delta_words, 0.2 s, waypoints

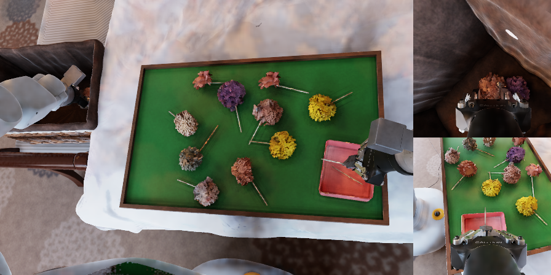R 64 787 179, -45 88 14, 30 0 95, 1. L -730 1021 530, -19 91 36, 65 40 -65, 47. Camera 914, -27 91 31, 96 28 0

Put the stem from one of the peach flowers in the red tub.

R right 13 down 23 near 3 tipaway 0 close 1 L down 3 away 1 tipleft 1 open 35
